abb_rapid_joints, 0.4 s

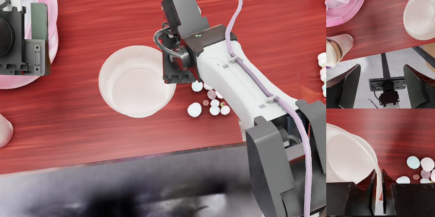R joints 22 105 75 -33 -4 18, 369 -11 73, 39 25 -89, 13 -97 -21, 8. L joints 10 87 105 -83 8 11, 289 223 283, 44 -7 -89, -6 -100 5, 74. Camera -8 -8 860, 36 2 -93, 1 -100 -2
T_ROB_R: MoveAbsJ [22.4,104.9,74.6,-32.8,-4.4,18.4], vmax, fine, tool0;
T_ROB_R: g_MoveTo 8.1;
T_ROB_L: MoveAbsJ [10.0,86.6,104.8,-82.8,8.3,10.9], vmax, fine, tool0;
T_ROB_L: g_MoveTo 73.7;

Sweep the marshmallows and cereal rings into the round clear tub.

T_ROB_R: MoveAbsJ [21.0,91.9,69.0,-40.6,-5.1,17.1], vmax, fine, tool0;
T_ROB_R: g_MoveTo 0.0;
T_ROB_L: MoveAbsJ [10.4,83.5,95.2,-69.4,21.6,18.8], vmax, fine, tool0;
T_ROB_L: g_MoveTo 45.0;
